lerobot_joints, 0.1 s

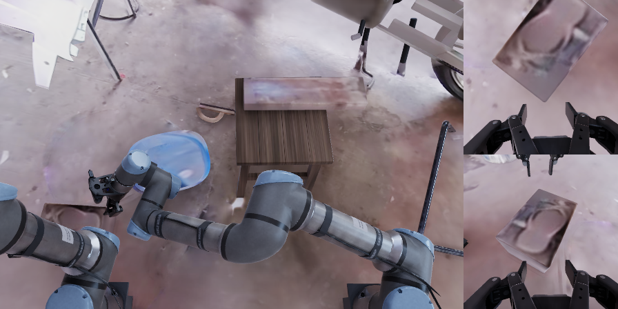R joints -19 -161 -47 -32 113 -39, 341 476 184, -21 58 -79, 90 42 7, 66. L joints -10 -99 -141 -35 84 134, 216 725 185, 9 -12 -99, -81 -59 0, 66. Camera 0 3 1381, 41 1 -91, 1 -100 -1
{"right_j1.pos": -19.0, "right_j2.pos": -160.5, "right_j3.pos": -46.9, "right_j4.pos": -31.7, "right_j5.pos": 112.7, "right_j6.pos": -39.2, "right_grip.pos": 75, "left_j1.pos": -10.0, "left_j2.pos": -99.0, "left_j3.pos": -141.3, "left_j4.pos": -35.4, "left_j5.pos": 84.2, "left_j6.pos": 134.0, "left_grip.pos": 75}

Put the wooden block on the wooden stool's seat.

{"right_j1.pos": -18.9, "right_j2.pos": -165.3, "right_j3.pos": -42.7, "right_j4.pos": -31.0, "right_j5.pos": 113.3, "right_j6.pos": -39.8, "right_grip.pos": 75, "left_j1.pos": -9.1, "left_j2.pos": -105.5, "left_j3.pos": -141.6, "left_j4.pos": -28.5, "left_j5.pos": 84.2, "left_j6.pos": 134.0, "left_grip.pos": 75}
